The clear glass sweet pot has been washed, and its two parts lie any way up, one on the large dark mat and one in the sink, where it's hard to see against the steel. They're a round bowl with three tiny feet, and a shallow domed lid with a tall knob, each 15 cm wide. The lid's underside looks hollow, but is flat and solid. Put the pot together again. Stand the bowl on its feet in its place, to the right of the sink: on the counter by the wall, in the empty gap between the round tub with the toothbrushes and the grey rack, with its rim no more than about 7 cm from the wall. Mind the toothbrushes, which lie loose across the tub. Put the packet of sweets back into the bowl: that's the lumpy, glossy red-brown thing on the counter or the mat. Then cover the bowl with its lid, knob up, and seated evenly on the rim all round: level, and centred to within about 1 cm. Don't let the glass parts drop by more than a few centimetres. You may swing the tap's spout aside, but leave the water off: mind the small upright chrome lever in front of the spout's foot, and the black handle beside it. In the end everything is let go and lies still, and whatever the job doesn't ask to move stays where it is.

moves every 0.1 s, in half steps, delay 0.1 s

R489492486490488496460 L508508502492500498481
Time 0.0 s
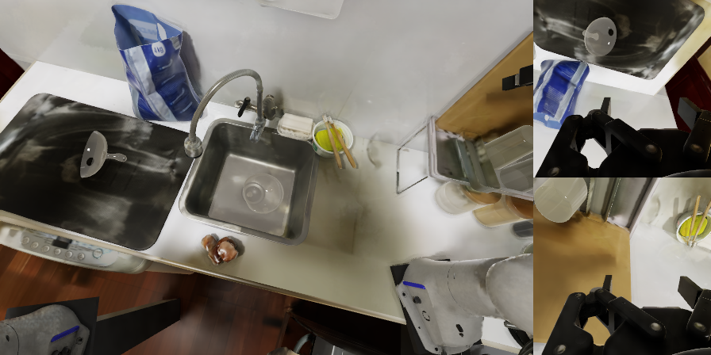C567 R627585335496589545400501490089e627537187 L364577309495586550400499491089e392538160

R477484473482474495460 L514516503484502497481
R456498466474464491460 L523530511480502497484
R438510467472460491463 L527536521480502497494
R431532473474460491473 L533542529482502497500
R427546479476462491482 L538546532484500495500
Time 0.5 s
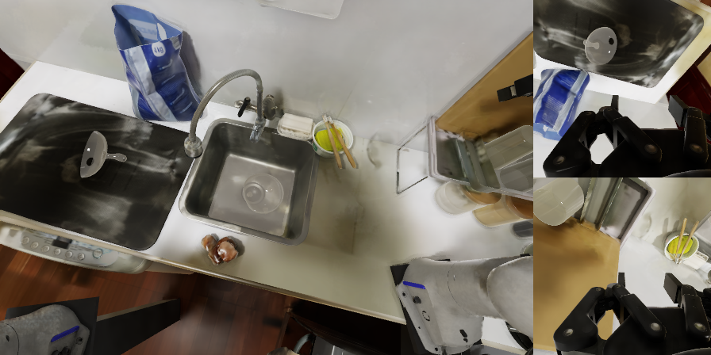C567 R621586330494594534403502476053e630536188 L365582309495590543400498492070e392534163

R427552481478464491491 L540546534486500497500
R427558481480466491500 L538544538490500496500
R427562479482468491500 L538542540492498498500
R427566479482470493500 L538544542492498498500
R427566481486470493500 L540544542494498498500
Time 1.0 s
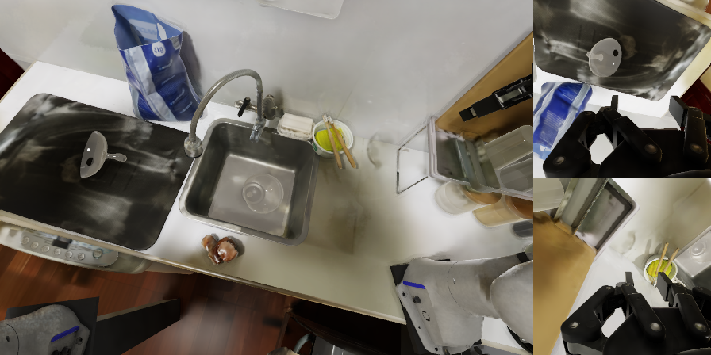C567 R608597327494598521410504456040e636530195 L370592313495594534400498493070e391527172

R427566483488470495500 L540546542494498498500
R425566487490470494500 L540546542494498498500
R425568487490472494500 L540546542494498498500
R425568487492472494500 L540546542494498498500
R425568489492472494500 L542546542494496500500
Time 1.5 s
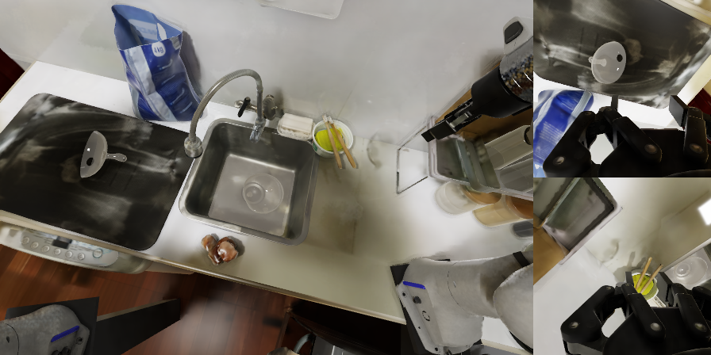C567 R596609323497599512419504442040e637525204 L375602318494596529400496493070e390521181

R425568489492470494500 L542546542494496500500
R425568487492470496500 L544544542494496500500
R425570487492470496500 L544544542494496500500
R425570487494470496500 L542544544492496500500
R425570485494470494500 L542544544492498502500
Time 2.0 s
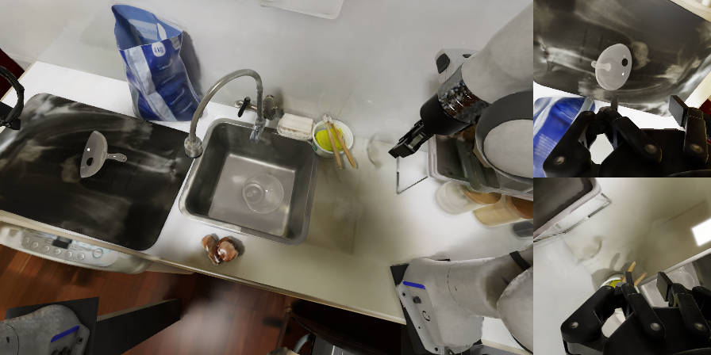C567 R584622320500600506430504429040e636518215 L380611322493597524400494492070e390516192

R425570485494470494500 L542546544492498504500
R425570485494470494500 L542546544492496504500
R423570485494470496500 L540546544492496506500
R423568485494468496500 L538546544492496506500
R421566488496468496500 L536546544492496508500
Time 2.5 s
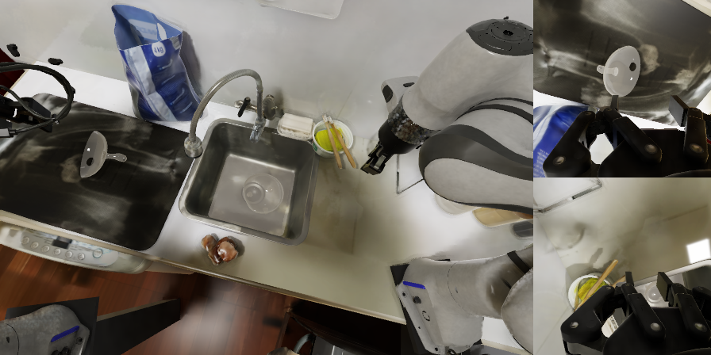C567 R572635317504600504444505417040e630513228 L387620327490598517401492491070e390512205

R419564488496468494500 L534546544492496508500
R417564490496466494500 L534546544492494510500
R419566490498466492500 L532546545492494510500
R420568492498464492500 L532546545491494512500
R421568490498464492500 L534548542489494513500
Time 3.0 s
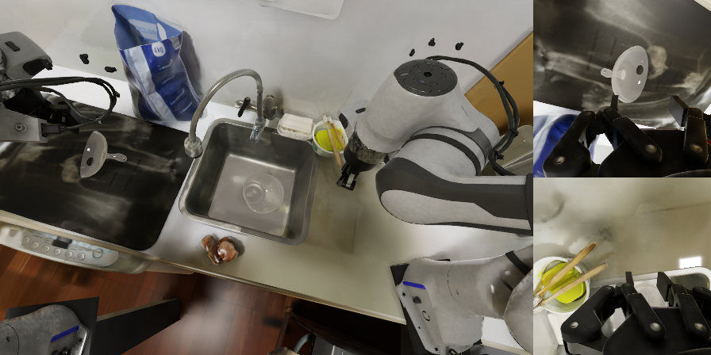C567 R560647313507600503461505408040e620510242 L393629332485598510402486490070e391510220

R419568490500464494500 L534548538487492515500
R419568488500464494500 L530550535483492517500
R417570488502464494500 L528550533481490519500
R417570486502464494500 L517552527479490521500
R417572484502464494500 L509556524477488523500
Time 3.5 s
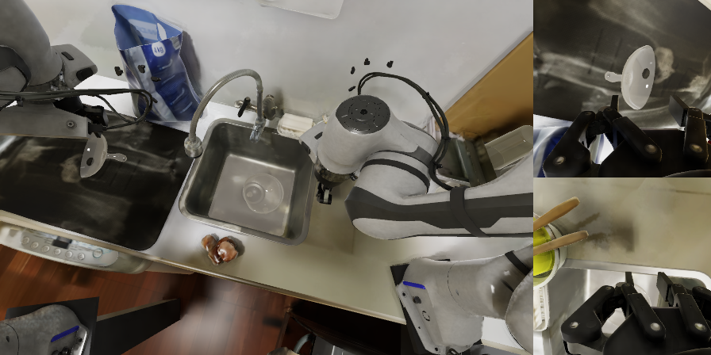C567 R548659310511599505485507401040e607512257 L398638336475597500404475489070e390512236

R417572484504464494500 L505540520483492517500
R417572484504462496500 L507524518490494510500
R417574484506460496500 L507508516496496506500
R419574484506458496500 L504494510500498506500
R423578487508456496500 L504488506
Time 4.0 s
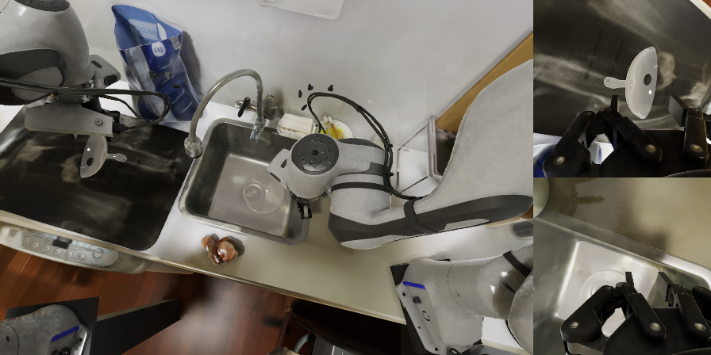C567 R536672305514598511512510401040e595518270 L399646338469595491406468488070e389515249

R425580489508456496500 L504488504
R446560496506470498500 L504490502
R452558502508470500500 L502494502
R458554506508470500500
R460550508510470500500
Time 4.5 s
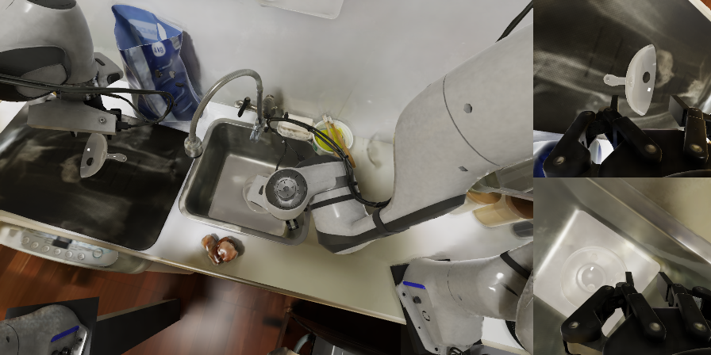C567 R527684302513597518536512408040e583526277 L399645339467594491407466488070e390515250

R468538505506480500500
R472534507506484502500
R478530511506486502500
R483528513506486502500
R484526511506488502500
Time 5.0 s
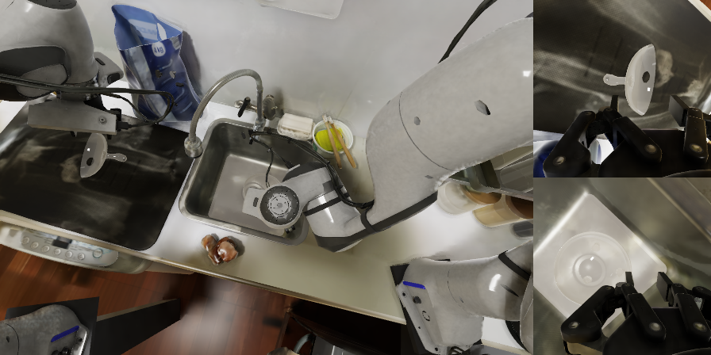C567 R524690303512597523548514414040e577531279 L399644339467594491407466488070e390515250

R484522509504490504500
R484520509504490504500
R484520509504490504500
R484518509504490502500
R484512507504494502500
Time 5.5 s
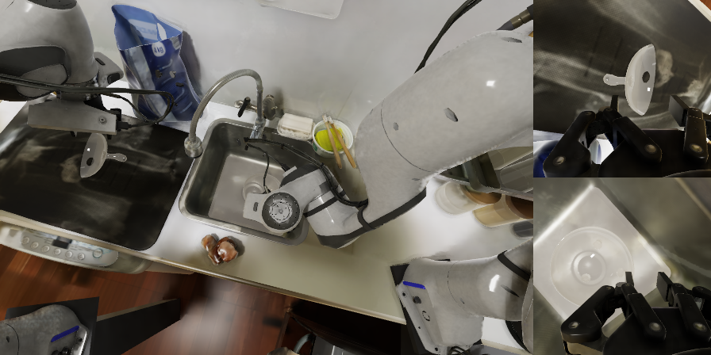C567 R523695304510596526556516418040e574534280 L399644339467594491407466488070e390515250

R486508505
R486502507
R488500507
R488498507
R490498506
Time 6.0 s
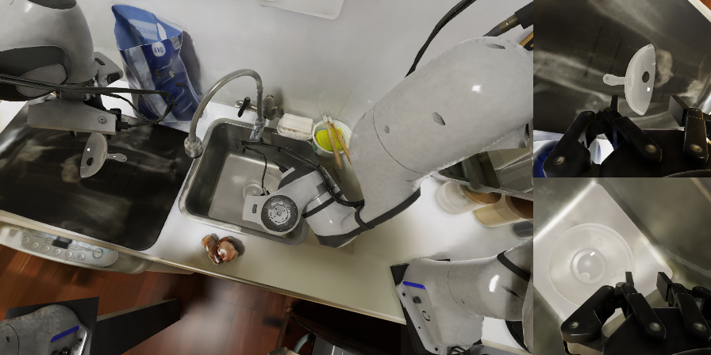C567 R523697304510596526557516420040e572536281 L399644339467594491407466488070e390515250

R492498504
R494500502
hold
hold
hold
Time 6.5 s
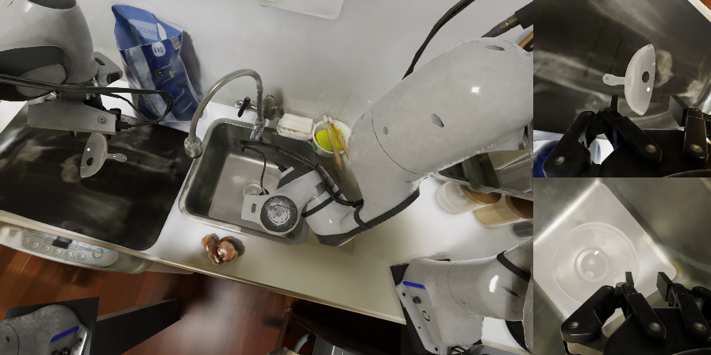C567 R521696305509596527557518420040e572536280 L399644339467594491407466488070e390515250

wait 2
R504516508502494500500 L494518496
R507532516502490500500 L488536493502504500500
R509540518502492500500 L484548493
R507544516 L486556495
R501540512 L490554500
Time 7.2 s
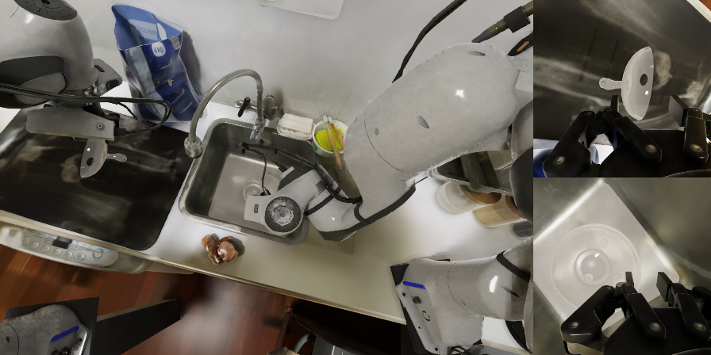C567 R523700307508595529560519422040e570538281 L397648337465593491407464490070e389515250

R496536510 L494548504
R496532508 L496542506
R496528506 L498538508
R496524506 L498534508
R496516504 L498532510
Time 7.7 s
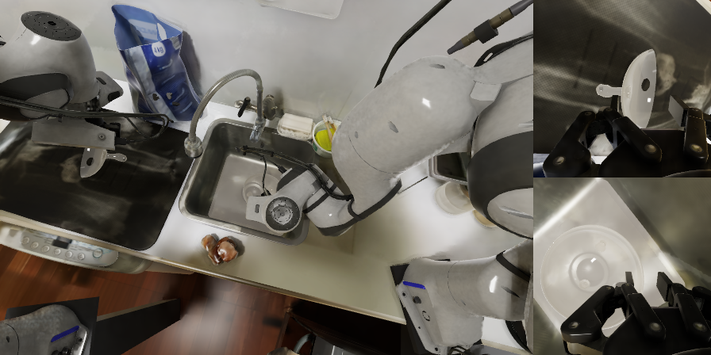C567 R523706308508595529560518423040e567543283 L394654336465593491407464490070e389517253

R496510502 L498530508
R496504500 L498530508
L500526508
L502522508
L504516510
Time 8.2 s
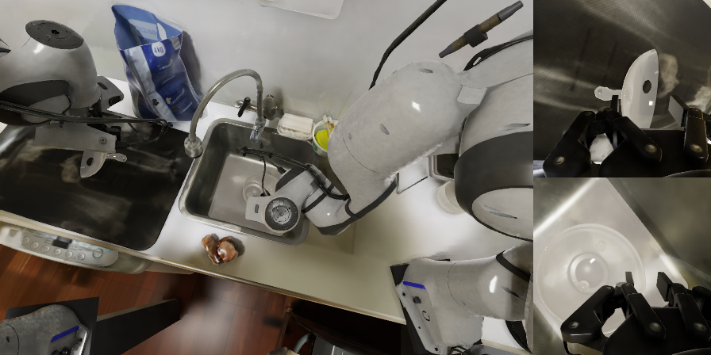C567 R523708309508595529560518423040e566545284 L393657335465593491407464490070e388517255

L504514510
L504512510
L504512510
L504512508
L502508506
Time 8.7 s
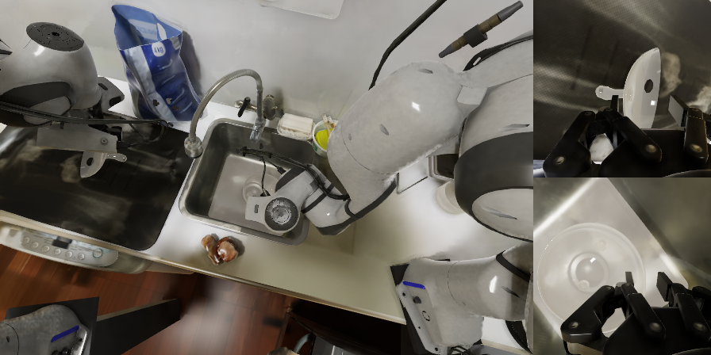C567 R523708309508595529560519423040e566545284 L393658336466594492407465490070e388518256

L502504504
hold
L502498504
L502496504
L502496502
hold
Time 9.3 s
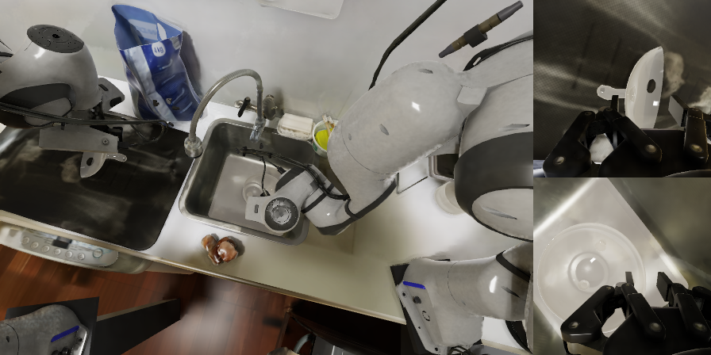C567 R523708309508595529560519422040e566545284 L394660336467594492407466489070e387518257

hold
hold
hold
R500500500500498500460
R500500500500498500460
R502500500500500500462
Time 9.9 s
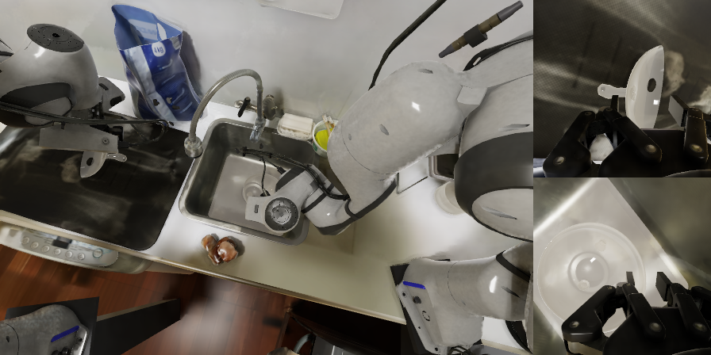C567 R523708309507595529561519423033e566545284 L394659337467594493407466489070e388518257

R502500500500500500472
R502500500500500500482
R502500500500500500491
R502500500500500500493
R502500500500500500493
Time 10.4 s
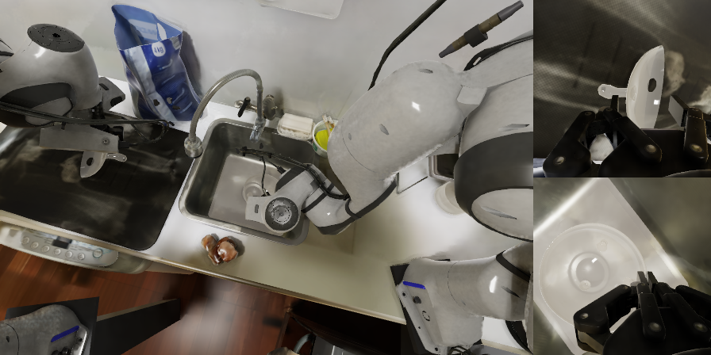C567 R523708309507595529561519423007e566544283 L394659337467594493407466489070e388518257

R502480500500500500493
R502460500
R502432500502502498493
R504404500504504498493
R508382502506504498493
R518368503510504496493
R530366505512506493493
R538366506514508493493
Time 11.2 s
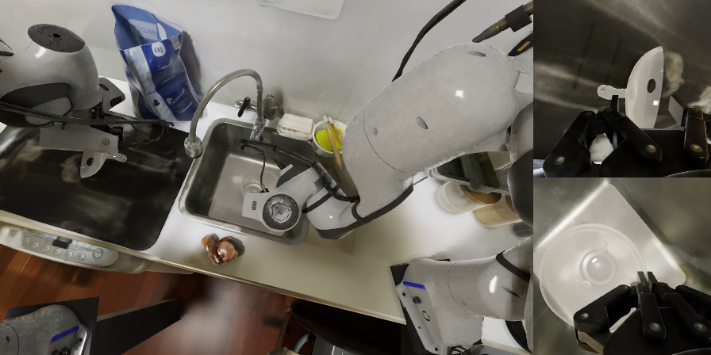C567 R521696308507595531558521421007e571536279 L394659336466594492407466489070e388518257

R544370506514510491493
R548372506514510491493
R552374506516512491493
R554376508516512491493
R560378507518514491493
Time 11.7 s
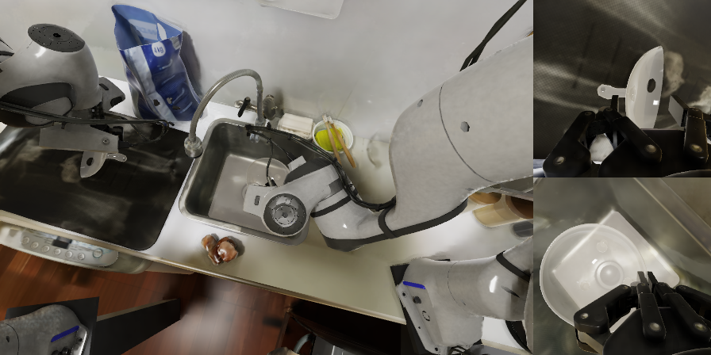C567 R524678309511592537552526419007e582524271 L394659337466594492407466489070e388518257

R562380507518514491493
R566382509520516491493
R568382507520518491493
R572384507520520493493
R574388507522522493493
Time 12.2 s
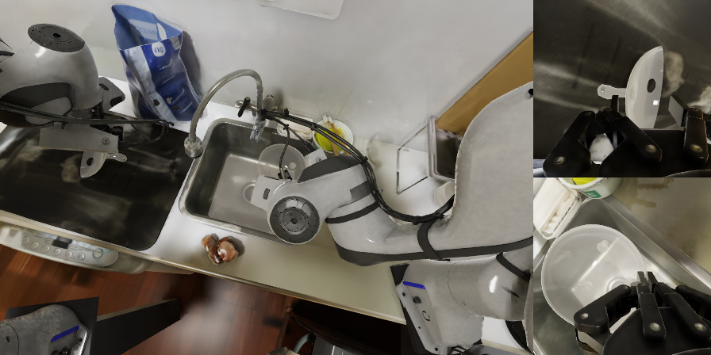C567 R532662311518588545545533417007e594516262 L394659337466594492407466489070e388518257

R580390506522524493493
R582394504522526493493
R586400504522528495493
R588402504522530495493
R592408504520532497493
